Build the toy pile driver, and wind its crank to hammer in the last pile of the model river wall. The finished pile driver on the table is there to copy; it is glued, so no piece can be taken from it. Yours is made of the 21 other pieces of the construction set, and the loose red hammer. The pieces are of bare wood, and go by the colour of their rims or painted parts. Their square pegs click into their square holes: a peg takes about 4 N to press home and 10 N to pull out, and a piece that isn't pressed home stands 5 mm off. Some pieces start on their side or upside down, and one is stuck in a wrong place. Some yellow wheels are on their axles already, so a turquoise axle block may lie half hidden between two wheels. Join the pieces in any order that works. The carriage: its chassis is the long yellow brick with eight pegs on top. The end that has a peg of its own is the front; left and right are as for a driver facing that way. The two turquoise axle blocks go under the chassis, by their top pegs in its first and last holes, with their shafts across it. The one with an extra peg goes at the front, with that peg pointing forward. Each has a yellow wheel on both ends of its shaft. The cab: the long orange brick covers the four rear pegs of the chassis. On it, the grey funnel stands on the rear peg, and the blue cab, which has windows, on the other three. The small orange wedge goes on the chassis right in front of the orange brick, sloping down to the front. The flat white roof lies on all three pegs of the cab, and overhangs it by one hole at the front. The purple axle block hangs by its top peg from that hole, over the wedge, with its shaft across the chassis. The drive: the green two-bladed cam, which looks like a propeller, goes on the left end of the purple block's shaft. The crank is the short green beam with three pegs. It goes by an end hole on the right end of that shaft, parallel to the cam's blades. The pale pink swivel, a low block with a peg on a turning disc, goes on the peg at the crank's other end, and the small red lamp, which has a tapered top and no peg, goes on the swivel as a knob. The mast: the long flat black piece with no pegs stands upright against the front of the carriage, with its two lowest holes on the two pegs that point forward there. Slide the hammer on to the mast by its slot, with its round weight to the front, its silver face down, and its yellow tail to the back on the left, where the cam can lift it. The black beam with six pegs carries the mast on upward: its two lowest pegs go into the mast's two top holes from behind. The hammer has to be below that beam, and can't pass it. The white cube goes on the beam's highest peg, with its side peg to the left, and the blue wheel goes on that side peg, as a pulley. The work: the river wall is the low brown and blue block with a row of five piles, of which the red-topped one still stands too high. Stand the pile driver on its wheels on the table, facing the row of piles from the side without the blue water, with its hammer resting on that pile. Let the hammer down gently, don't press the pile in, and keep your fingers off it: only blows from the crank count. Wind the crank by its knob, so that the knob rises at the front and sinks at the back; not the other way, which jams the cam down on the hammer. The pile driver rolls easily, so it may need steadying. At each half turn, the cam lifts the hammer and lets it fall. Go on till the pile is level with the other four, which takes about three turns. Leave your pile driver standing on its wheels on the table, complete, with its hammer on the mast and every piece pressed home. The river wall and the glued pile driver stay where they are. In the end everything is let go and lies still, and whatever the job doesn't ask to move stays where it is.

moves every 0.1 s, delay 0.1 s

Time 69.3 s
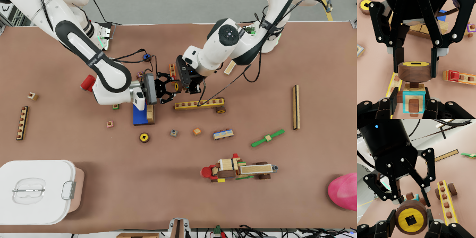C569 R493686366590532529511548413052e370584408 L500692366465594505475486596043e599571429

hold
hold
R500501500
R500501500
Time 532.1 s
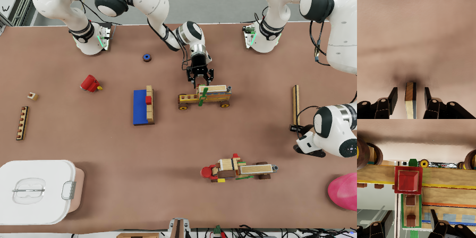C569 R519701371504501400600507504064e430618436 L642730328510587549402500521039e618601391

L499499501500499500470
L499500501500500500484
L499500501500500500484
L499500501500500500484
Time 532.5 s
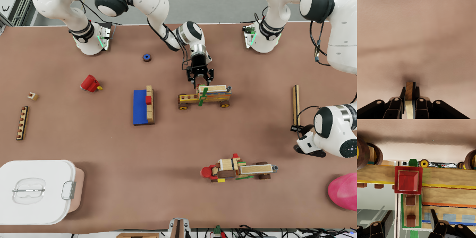C569 R519701371504501400600507504064e430618437 L642730328510586549402500521017e618601391

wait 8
R500500508 L499495501
R500500517 L499490501
R499499523501500499500 L499481501
R498498526501501498500 L499471501
R497496523504501494488 L499463502498499502490
R495495519507502490488 L498459504496499505490
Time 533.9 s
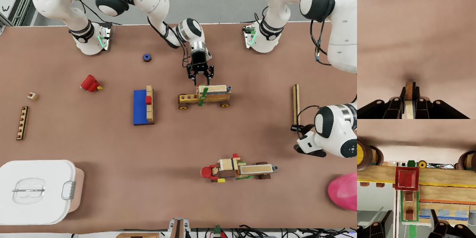C569 R520701376506502400600506506064e430617437 L642728328510586550402499521017e618600392

R492492514511503486488 L496459510494498507490
R490490510513503484500 L493461517494498510490
R489487507516503482500 L488464523493498512490
R488485504517503481500 L483466525492498513490
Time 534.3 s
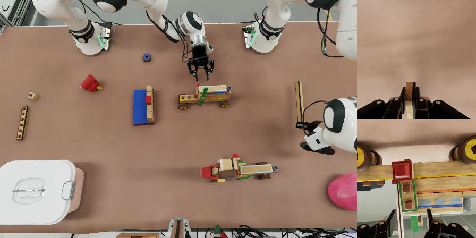C569 R520698381506509401600494505052e428612437 L641718329507588547402497519017e619593397

R487483503518504481500 L480468526491498514490
R487481503518505481500 L477468527490498514490
R487480503518506480500 L475467528490498514490
R487480502518507480500 L474467528489498514490
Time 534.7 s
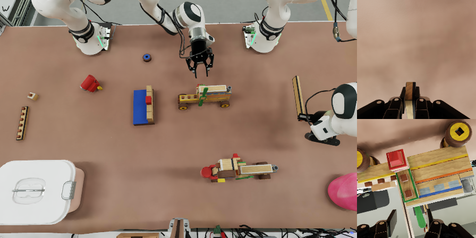C569 R519692381507523403597475501052e421602435 L637710334497591542402489518017e621583406

R487479502519507480500 L472466528489498514490
R487478501519508480500 L470465528489498514490
R487477500519509480500 L468465528489498514490
R487476499519510479500 L467464527488498514490
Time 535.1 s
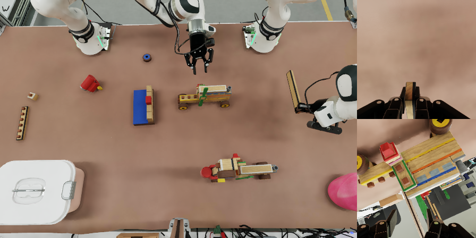C569 R516684381507537408590458490052e413592433 L630702341487593535404480517017e622574418

R488475499519512479500 L464464526487498515490
R488474499520513479500 L463463526487498515490
R489474498520514479500 L460462526486497515490
R490473498520514479500 L458462525486497515490
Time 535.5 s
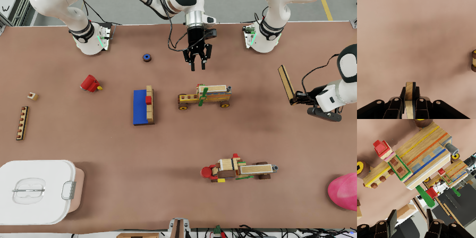C569 R513676380507552415579445473052e403583432 L620693348476593527406471518017e623567431

R491475497518514480500 L457463522486497515490
R492477498517514482500 L457464520486497514490
R494482499515512485500 L464470515487498512490
R495484500514513485500 L462471512487498512490
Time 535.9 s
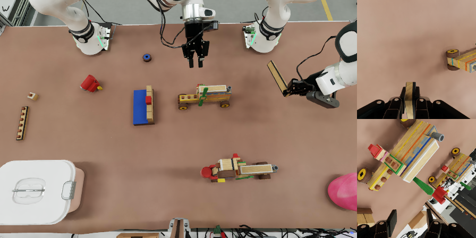C569 R510669378507564423566439455052e396578433 L609683353464592518410461519017e623563446

R496484500514513485500 L460471510487498512490
R497484499514513486500 L460472508487497512490
R497483498514513486500 L458471507487497513490
R498481498513513486500 L456471506486497513490
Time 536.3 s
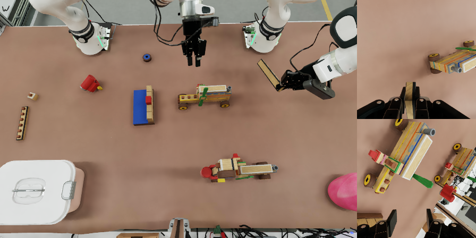C569 R507665377506571430554439442052e391575434 L598676356456589509413455521017e623561456

R499481498513514486500 L455470504486497513490
R501484499510511489500 L467476504488498510490
R502484499510511489500 L467477502488497510490
R503484499511512489500 L464476499487497511490
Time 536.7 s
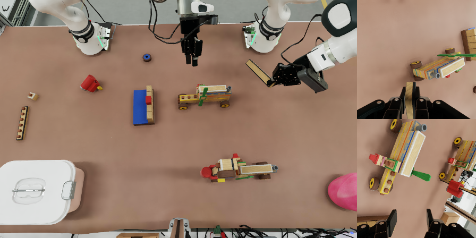C569 R505662376506577436542440432052e388573435 L586670357447585501418449524017e624561464

R503483498513513488500 L458474496486496512490
R505483497511511489500 L466477498488497510490
R506482496511512489500 L465477497489497510490
R505483497511513489500 L464476494488497511490
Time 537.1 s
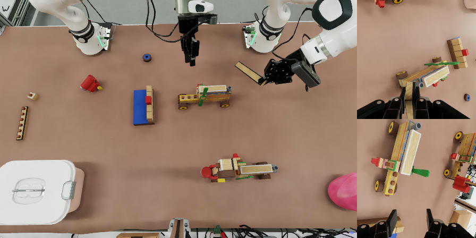C569 R503660375505582443532444423052e386572436 L575665356441580493421444527017e624562469

R505483497512514488500 L460475491487496512490
R506484497510512490500 L468479493489497510490
R506483496511513490500 L468480493489496510490
R505483497512514489500 L467478490488496510490
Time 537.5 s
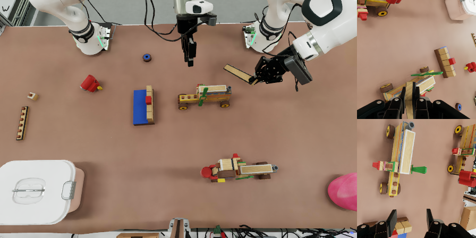C569 R502658374505586449520449416052e385571436 L563661353434574485426440530017e625562470

R504483497513515489500 L462477487487495511490
R505484497510512491500 L473482491490496508490
R504484496511514491500 L472483489490496508490
R504484497513517490500 L471483486490496509490
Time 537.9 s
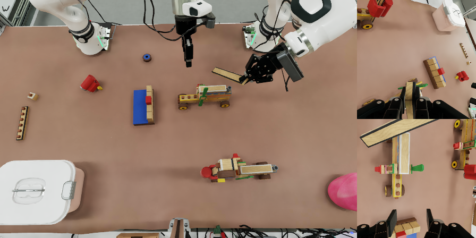C569 R501656373506590457507456410052e384571435 L551656351428565477431436535017e625562469

R503485497512516491500 L474484485490496508490
R502484495514519491500 L471485483491496507490
R502486496516521491500 L469485479491496507490
R502488496518524490500 L468485478491495507490
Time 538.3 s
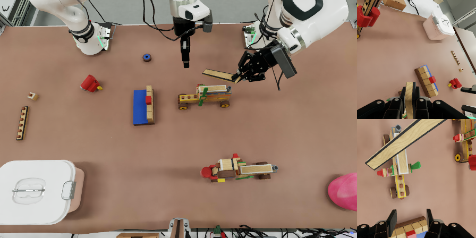C569 R499655372506593464493465407052e383571434 L543651350424558471435434538017e625562469

R504490495519525490500 L468486477491495507490
R505494494520525491500 L467485479491495506490
R507498494520525492500 L467484481492495506490
R511499495517519493500 L477487483494496504490
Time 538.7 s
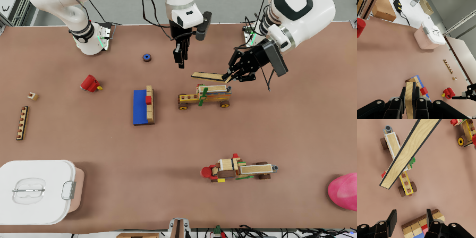C569 R496653371505597476470478407052e382571433 L532647347421550465439433542017e623561466

R512502495517519494500 L481488486495496504490
R512504496518521494500 L484488487495496504490
R512506497519522495500 L490491488496495503490
R513508497518522495500 L495495489497496501490
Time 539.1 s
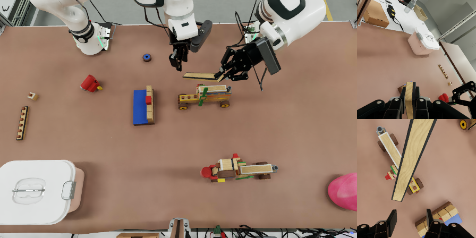C569 R494656370504599489451492413052e383574428 L525642346419544462442432545017e621561464

R514509498516518496500e513517480 L499498489498496500490
R515509499514515496500 L502499489498496500490
R516504500510511497500 L502500489498496500490
R516502501507507497500 L502500489498497500490
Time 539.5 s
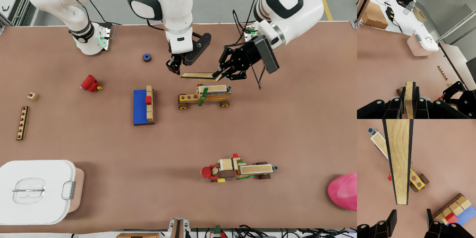C569 R494660370504600498440501420052e384576424 L524642346419544461442432545017e621561463

R516501501506505497500 L501500491
R515502501505504497500 L500500493
R515504500505504497500 L501500496
R515506499505504496500 L501500498
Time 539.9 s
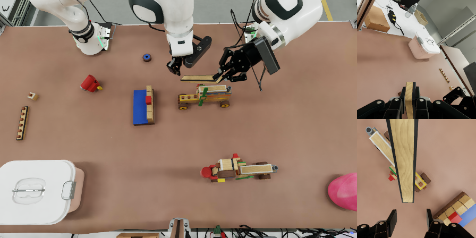C569 R495662370504600500439502421052e385577423 L524642344420544459440433544017e620561462

R515504499504504496500
R515502498504504496500 L502499501
R515499498503504496500 L501499501
R515498498503504496500 L501499501
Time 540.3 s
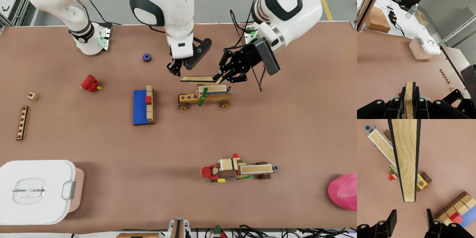C569 R495663370504600501439503421052e385578422 L524642343420544458440433544017e620561462

R515498498503504496500 L500499502
R515498498503504496500 L500499502
R513498498503503496500 L500499502
R510498498503502497500 L501499501
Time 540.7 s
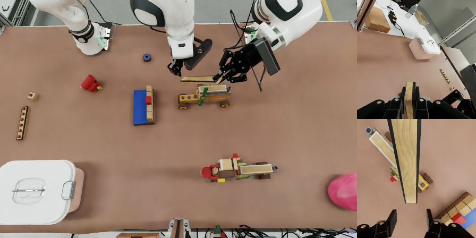C569 R497663370506600502437505423052e386578422 L524642343420544459440433544017e620561462

R507498498 L501499501
R504499499
L501499501
R499500502 L501499501
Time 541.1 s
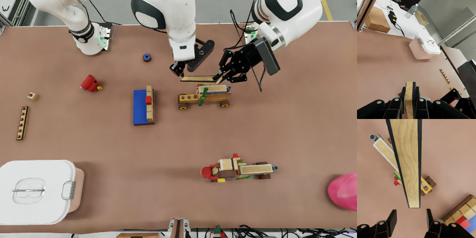C569 R499663369508600504436508424052e387580421 L524642343420544459440433544017e620561462

R497499502 L501499501
R497499501 L501499501
R496499501 L501499501
R496499501 L500499502
R496499501 L500499502
R497499501 L500499502
R497499501 L500499502
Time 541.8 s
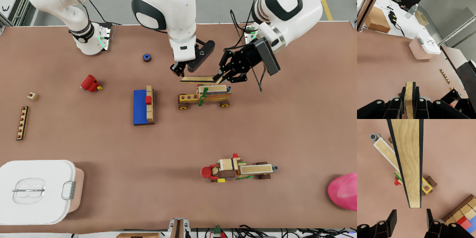C569 R499663370508600504436508424052e387580421 L524642343420544458440433544017e620561462

R498499500 L500499502
R498498500 L500499502
R498503500499500500512 L500499502
R499507500499500500512 L501499502
R500515500499500500512 L501499501
